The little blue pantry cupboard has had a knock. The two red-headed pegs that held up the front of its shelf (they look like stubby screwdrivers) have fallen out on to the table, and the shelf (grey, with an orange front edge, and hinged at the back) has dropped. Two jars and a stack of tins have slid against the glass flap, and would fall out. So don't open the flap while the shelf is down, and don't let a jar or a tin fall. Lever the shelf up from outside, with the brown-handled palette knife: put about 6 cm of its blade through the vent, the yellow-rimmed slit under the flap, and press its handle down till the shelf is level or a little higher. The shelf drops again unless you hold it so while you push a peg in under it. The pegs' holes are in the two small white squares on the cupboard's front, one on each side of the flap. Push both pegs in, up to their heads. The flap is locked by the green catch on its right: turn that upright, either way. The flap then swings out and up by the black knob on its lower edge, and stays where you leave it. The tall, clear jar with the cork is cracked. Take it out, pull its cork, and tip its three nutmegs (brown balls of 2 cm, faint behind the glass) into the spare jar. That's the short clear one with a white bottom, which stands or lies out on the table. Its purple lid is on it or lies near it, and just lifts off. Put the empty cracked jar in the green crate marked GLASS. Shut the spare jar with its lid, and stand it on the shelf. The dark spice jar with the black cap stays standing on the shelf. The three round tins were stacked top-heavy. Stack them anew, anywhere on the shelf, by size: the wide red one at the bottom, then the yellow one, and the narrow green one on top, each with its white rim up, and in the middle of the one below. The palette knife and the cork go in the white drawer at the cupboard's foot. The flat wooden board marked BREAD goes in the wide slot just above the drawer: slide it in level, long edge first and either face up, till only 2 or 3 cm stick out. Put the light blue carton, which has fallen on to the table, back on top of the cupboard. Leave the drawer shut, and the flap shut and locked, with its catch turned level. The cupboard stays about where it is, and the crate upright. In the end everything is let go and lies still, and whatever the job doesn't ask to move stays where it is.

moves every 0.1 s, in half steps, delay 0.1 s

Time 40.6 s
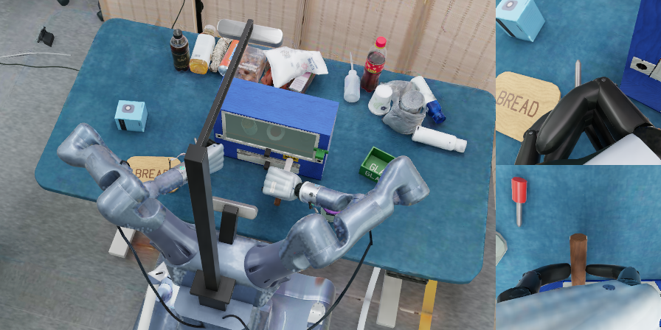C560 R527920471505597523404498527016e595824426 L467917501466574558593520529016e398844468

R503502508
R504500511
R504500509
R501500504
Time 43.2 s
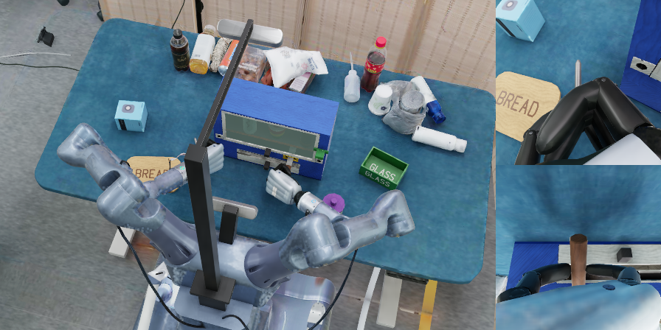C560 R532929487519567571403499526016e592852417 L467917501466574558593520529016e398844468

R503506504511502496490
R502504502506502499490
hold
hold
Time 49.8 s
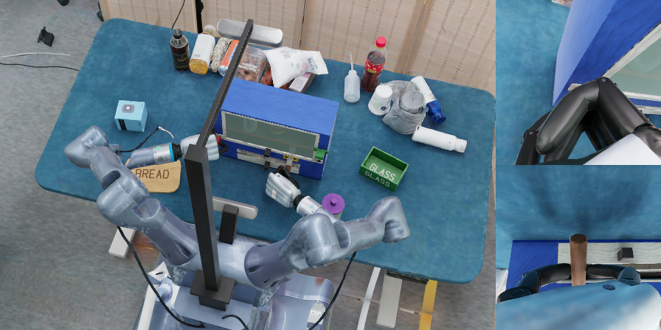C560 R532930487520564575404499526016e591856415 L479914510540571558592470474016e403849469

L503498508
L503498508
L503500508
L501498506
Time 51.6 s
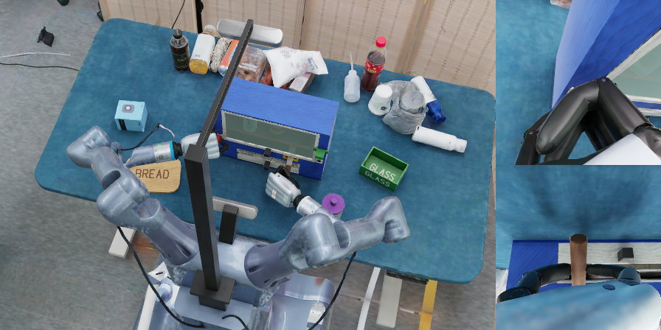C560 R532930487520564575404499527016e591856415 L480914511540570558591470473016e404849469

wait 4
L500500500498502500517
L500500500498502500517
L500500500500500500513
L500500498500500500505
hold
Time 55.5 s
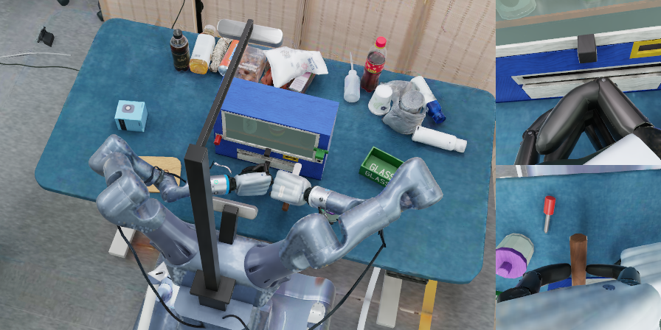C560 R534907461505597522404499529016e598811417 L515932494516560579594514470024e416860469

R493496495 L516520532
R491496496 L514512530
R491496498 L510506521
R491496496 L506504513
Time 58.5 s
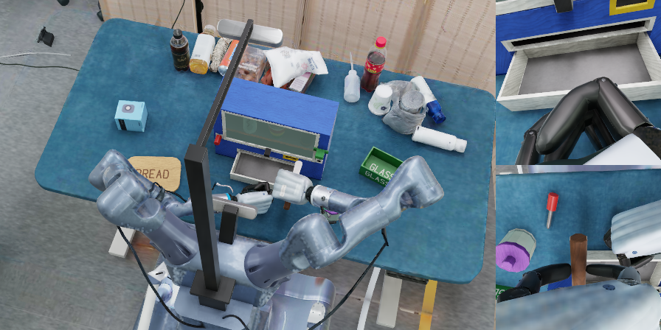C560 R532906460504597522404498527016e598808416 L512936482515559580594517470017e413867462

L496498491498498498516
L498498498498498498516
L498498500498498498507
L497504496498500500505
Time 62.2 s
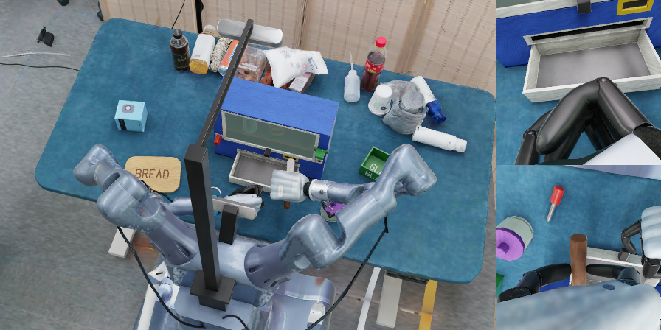C560 R531907463510596525400509504016e591804424 L502928476521564574593511464022e404858464

R490502514506468487490 L439488501496516499500
R491502516506468487490 L438488503496514499500
R488504523505456481490 L462492503498508498500
R485506529505444475490 L486500501
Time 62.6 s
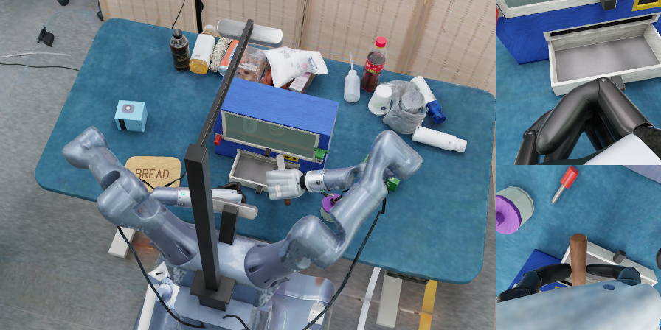C560 R529908466513595530404519481016e582801433 L491926476529566570589508455022e402848469

R482508534507438472490 L498502498
R484512533507438472490 L496504499
R486516533505438473490 L496504499
R487520531505438471490 L496506499
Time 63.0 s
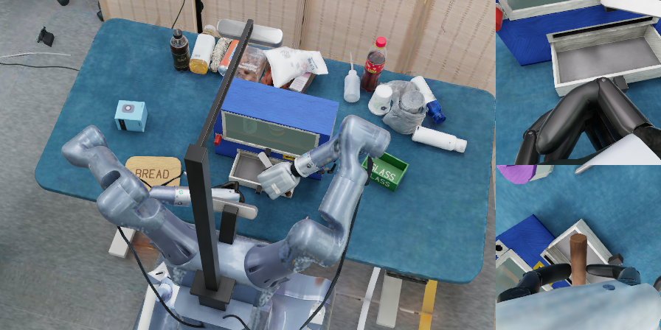C560 R527910473516591539422536449016e567801443 L492926476530565570589507455022e401848469

R489524528505438471490 L496504499
R489526528503438471490 L496504499
R491528528503440471490 L495504497
R491530528503440471490 L495504497
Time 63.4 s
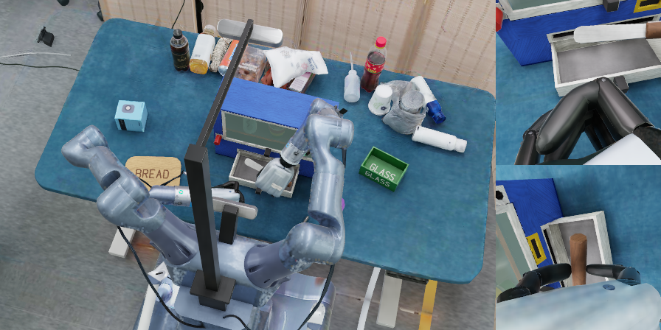C560 R525915480516586549459551424016e550808451 L492926476530565570589507455022e401848469

R494532521500454478490e417566511 L495504497
R497532515499468484490e436564506 L496504499
R499532506501486492490 L496504499
R499532504 L498502498
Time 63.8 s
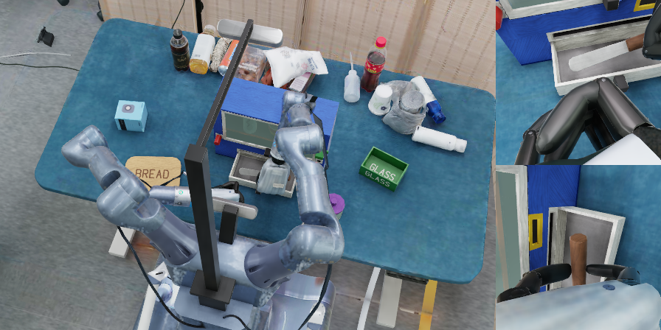C560 R524922484512583554490555417016e536821453 L491926476530566569589507455022e401848469

R503534506 L498502498
R505534503 L498502498
R504520499e491532498 L496504501
R502506500e491516498 L496504501
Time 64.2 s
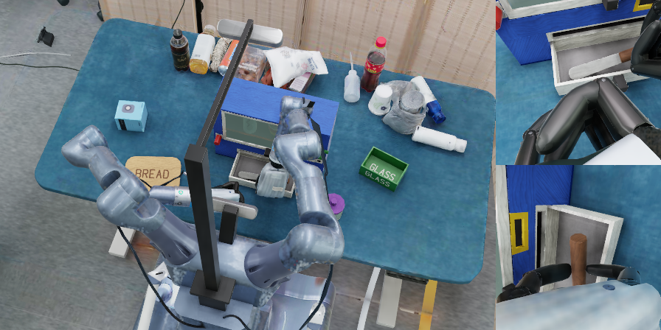C560 R524928485512583554490555417016e535827453 L491926476530566569589507455022e401848469

L496504501
L498502498
L498502498
L498504498
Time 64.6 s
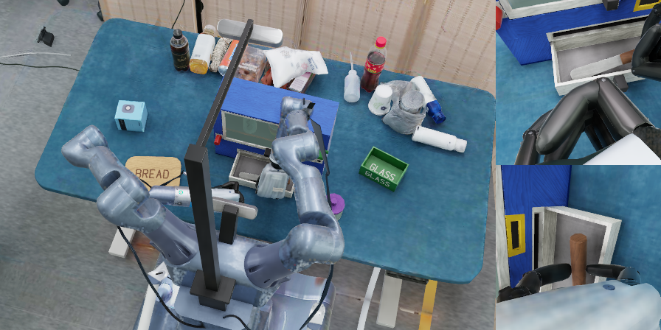C560 R524928485512583554490555417016e534828453 L491926476530566569589507455022e401848469

L496504501
L496504501
L496504501
L498502500
L498502498
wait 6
R500500500500498498515
R500500500500498498515
R502502498500500500512
R504502499
hold
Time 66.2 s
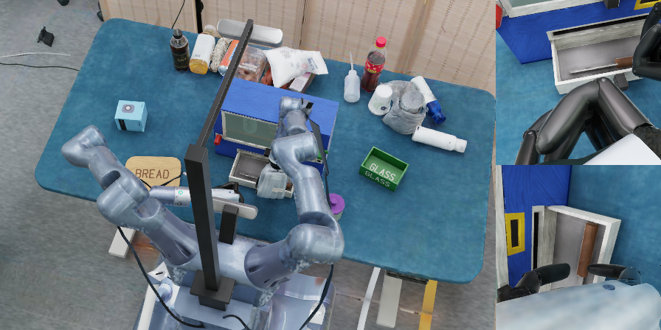C560 R524929484513583554491555417019e534828453 L491926476529566569589508455022e401848469

hold
hold
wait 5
R500480498
R497460496
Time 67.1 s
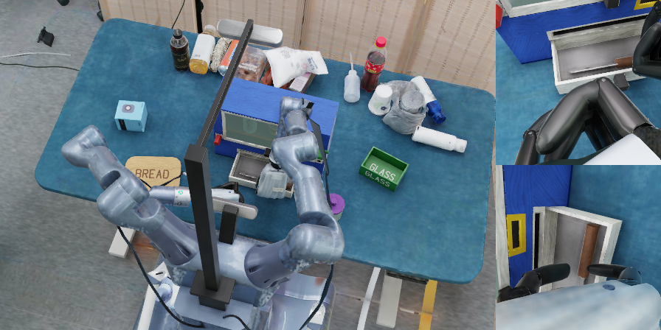C560 R525927484513583554491555417019e534825453 L491926476529566569589508455022e401848469

R495458495503506506500
R496466491506514509500
R501482482511530516505
R500496478517540525505
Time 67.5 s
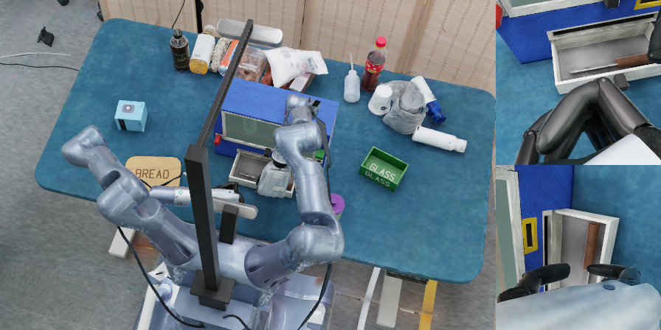C560 R524921481513582555478557421020e539813452 L491926476529566569589508455022e401848469

R505504473520550529505
R509508472520556529505
R510512468518558531506
R510512468518556531505
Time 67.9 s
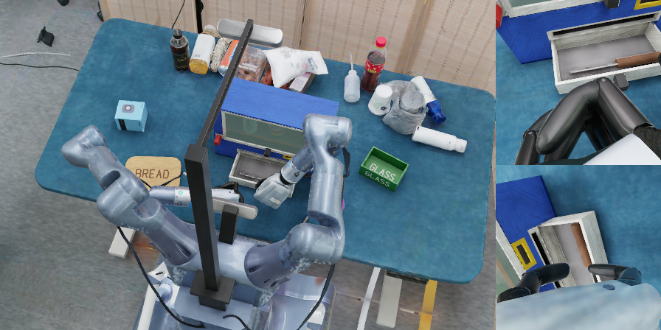C560 R524923475515577563441557443023e557805448 L491926476529566569589508455022e401848469

R513512473513548524500
R512510479505538517500
R507508482505532517505e588550449
R505508481507530517505
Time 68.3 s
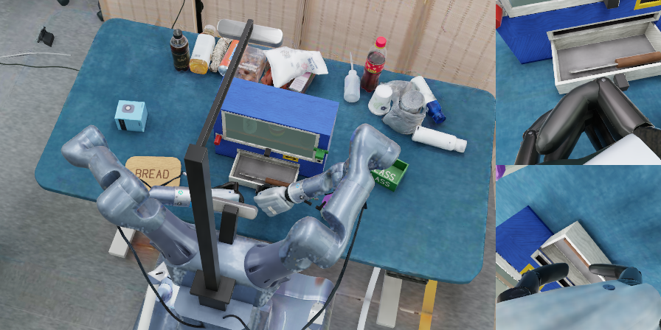C560 R526924471520573565421551467024e581814437 L491926476529566569589508455022e401848469

R506510479505532517500
R504510477505530517500
R504510475505530517500
R504510475504530520500
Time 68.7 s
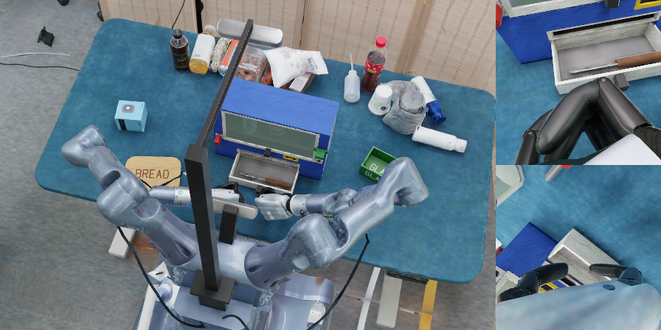C560 R527926467525571566411544486025e596831417 L491926476529566569589508455022e401848469

R502512469509542527505
R502512465516552532505e491636296
R505518458513560538506
R505516462515558538505
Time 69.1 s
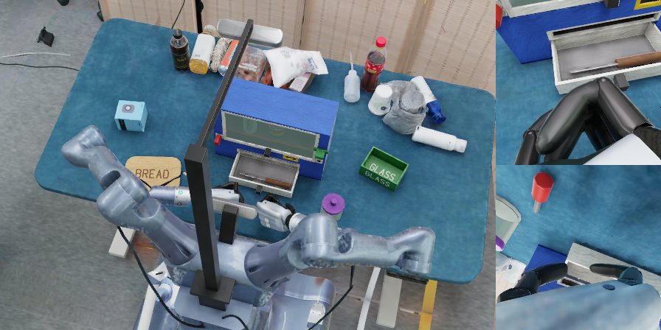C560 R528929461531570564405524520027e597852386 L491926476529566569589508455022e401848469

R504512465520554533505e432570395
R500510465520554533505e419568405
R496502480512530520500
R495496497503508508500
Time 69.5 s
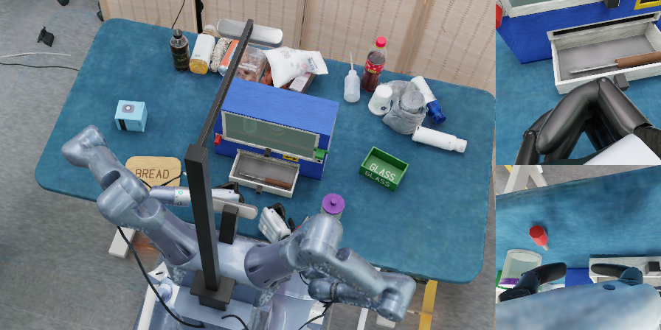C560 R529931454538571560414502551029e588864369 L491926476529566569589508455022e401848469

R501496504
hold
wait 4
R535500481
R572504460
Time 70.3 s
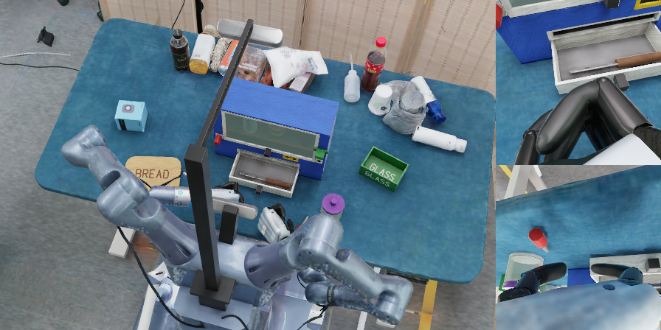C560 R531931453537571560415500552029e587863369 L491926476529566569589508455022e401848469

R565518464
R535528479
R509538492
R498542500
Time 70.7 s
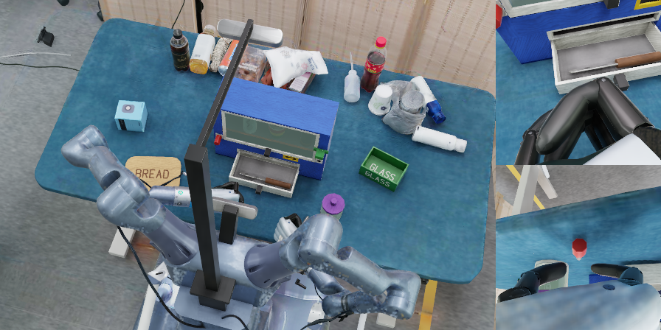C560 R541937448538570560415502552029e590861370 L491926476529566569589508455022e401848469

R494528501
R494516501
R496506501502500502468
R496502501502500502468
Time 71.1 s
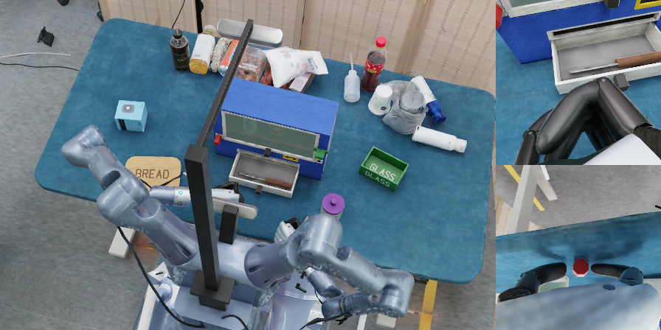C560 R541941448538570560415501552016e588864372 L491926476529566569589508455022e401848469

R496498501500500500488
R494498499500500500488
R498500500500500500488
hold
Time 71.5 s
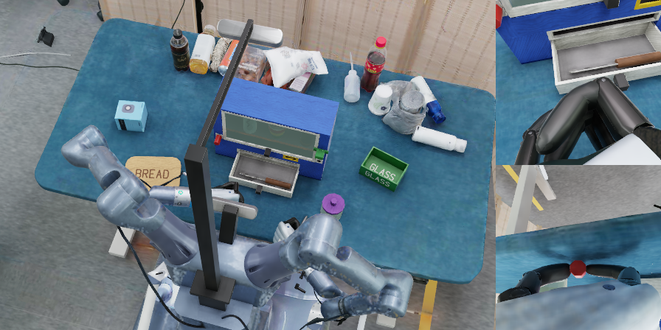C560 R540941448538570561414501552016e588864372 L491926476529566569589508455022e401848469

hold
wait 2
R498476500
R500452500
R510442510502500500490
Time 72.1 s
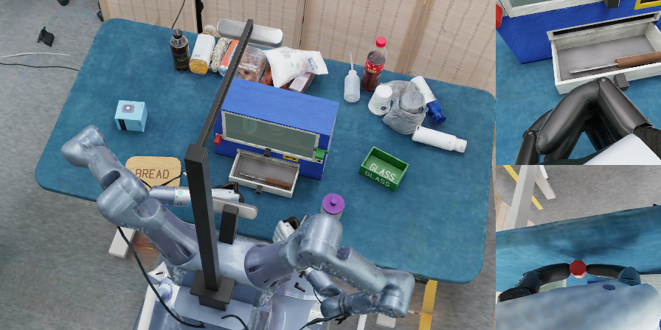C560 R540936448537570561414501551016e590861372 L491926476529566569589508455022e401848469

R520444521502500498490
R538440554509496494490
R551438580515494491490
R558434595516492489490
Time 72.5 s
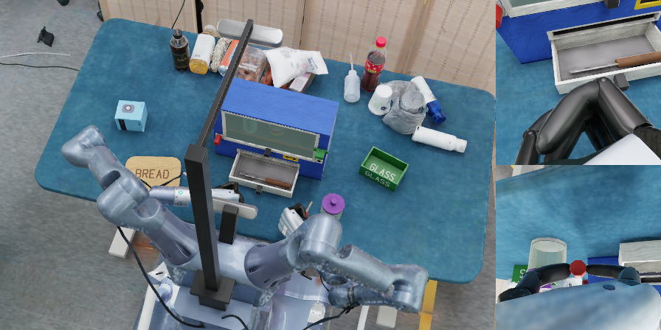C560 R547924458538565566413501550016e596854375 L491926476529566569589508455022e401848469

R556432593517492491490
R534458555511496494490
R511486518
hold
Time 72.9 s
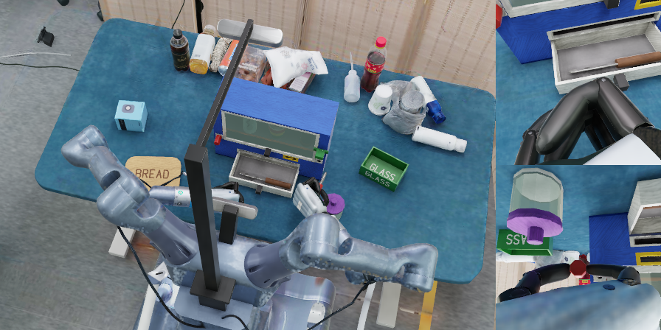C560 R554915470538559571412500547016e601847382 L491926476529566569589508455022e401848469

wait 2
R491498508490488479490
R485496517480478459490
R488492525478478459490
R490496522479482463490
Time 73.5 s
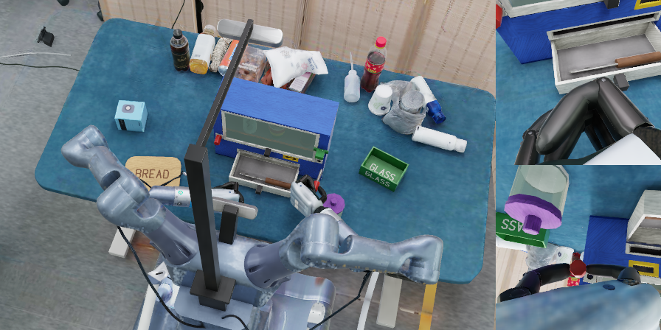C560 R551915473543557570410524536016e603842386 L491926476529566569589508455022e401848469

R498498525488490478490
R502500524493496493490
R505500515
R501498506
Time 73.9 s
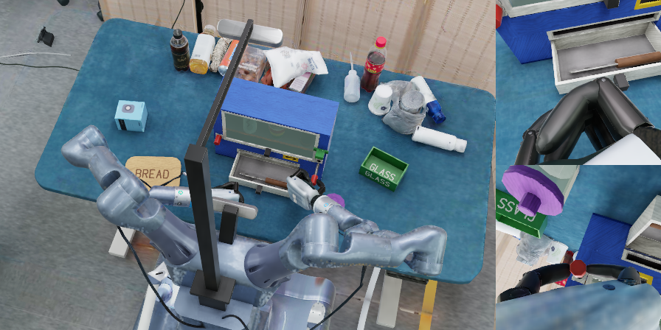C560 R551914478545556569411535529016e604839389 L491926476529566569589508455022e401848469

hold
hold
hold
R503500504
hold
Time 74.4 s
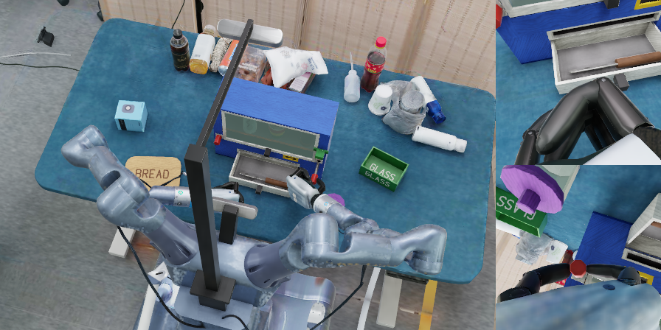C560 R551915478545556569411535529016e604838389 L491926476529566569589508455022e401848469

hold
hold
R504500511
R505500515
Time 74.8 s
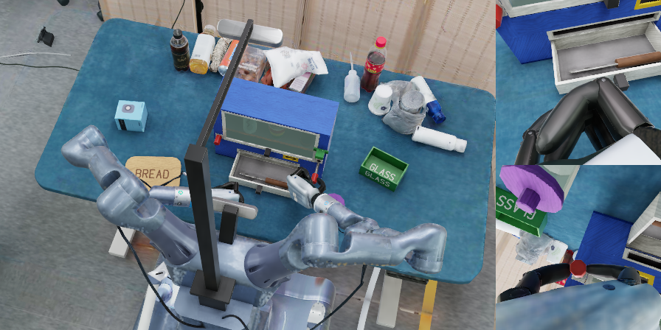C560 R552915479545557569411535529016e604838390 L491926476529566569589508455023e401848469

R503498514
R501500508
R501500508
R501500508
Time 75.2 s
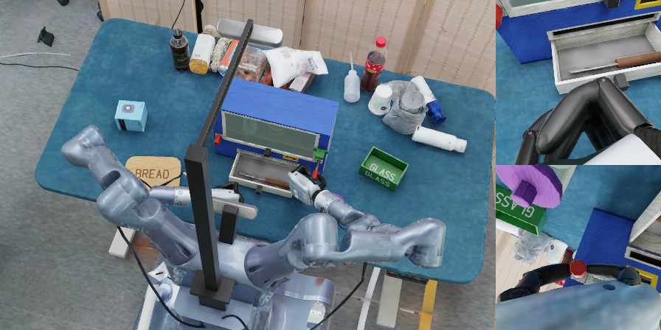C560 R552915481545556569411535529016e604838393 L491926476529566569589508455023e401848469

R501500508
R501500506
R501498504
R503498504
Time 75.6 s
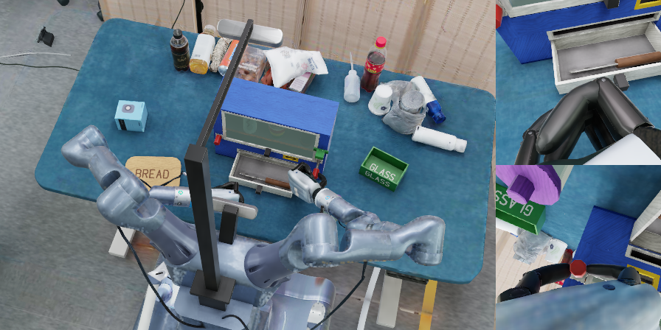C560 R552915482545556569411535529016e604837394 L491926476529566569589508455023e401848469

R503500506
R503500508
R500500500
R500500500
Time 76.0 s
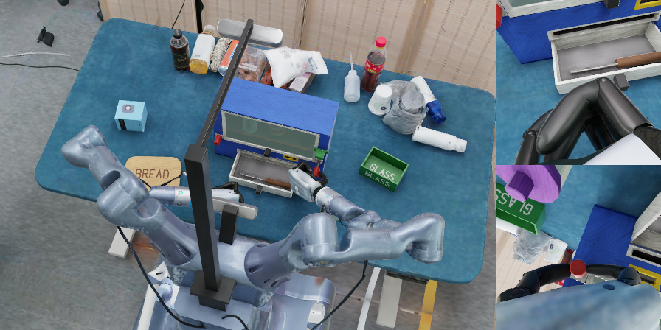C560 R553914483545556569411536529016e604837395 L491926476529566569589508455023e401848469

hold
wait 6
R501500504
hold
hold
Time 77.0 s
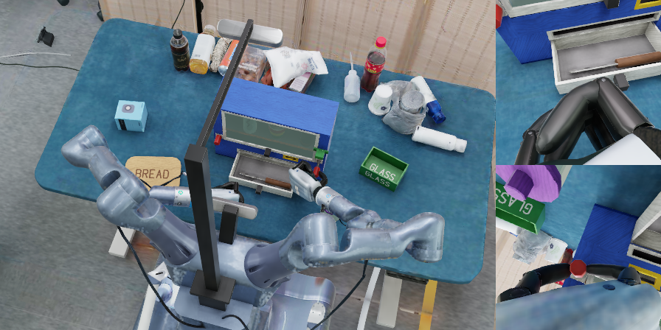C560 R553915483545556569411535529016e604837396 L491926476529566569589508455023e401848469

hold
R504500511
R505500515
R504500511
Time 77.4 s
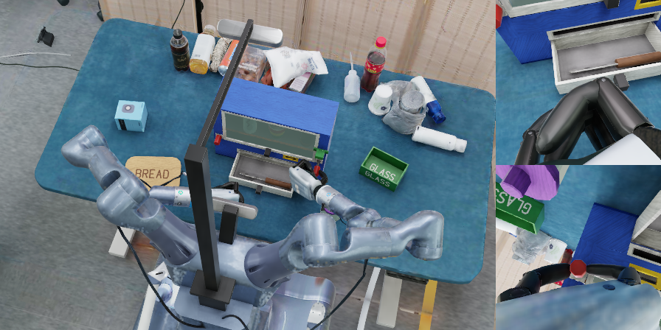C560 R554915485545556569411535529016e604836397 L491926476529566569589508455023e401848469

R503500506
R503500508
R505498505
R505494503
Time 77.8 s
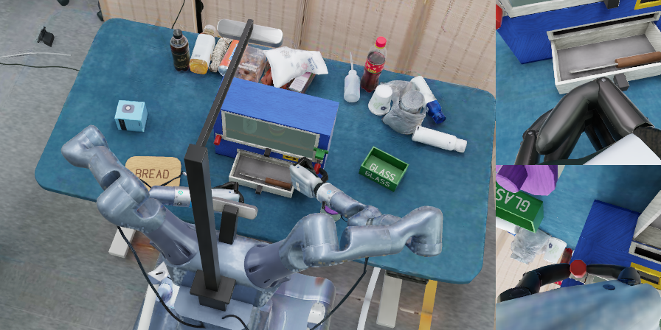C560 R554915486545557569411535529016e604836399 L491926476529566569589508455023e401848469

R505494503
R501498506
R502500510498500500490
R502500510
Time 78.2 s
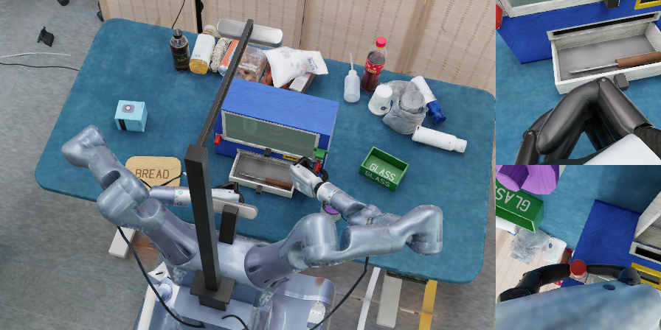C560 R554914487545558568411535529016e604835400 L491926476529566569589508455023e401848469

R503498506
hold
R502498502
R503498504
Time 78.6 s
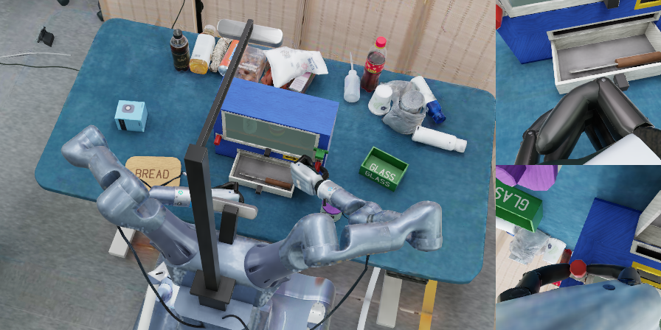C560 R554914488545558568411535529016e604834401 L491926476529566569589508455023e401848469

R503498506
R503498506
R503498506
R503498504
